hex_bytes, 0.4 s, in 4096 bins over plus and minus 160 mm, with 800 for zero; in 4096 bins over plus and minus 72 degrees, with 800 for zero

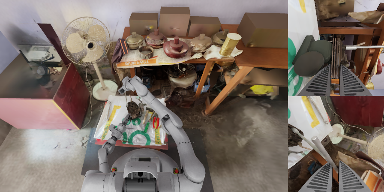R -186 883 844, -32 68 66, -62 -67 40, 16. L -172 1164 701, 47 0 89, 0 -100 0, 23. Camera 1290, -2 78 63, 100 3 0

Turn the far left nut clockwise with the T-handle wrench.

7B17947A98577DCACAFFF800800800800800800FFF
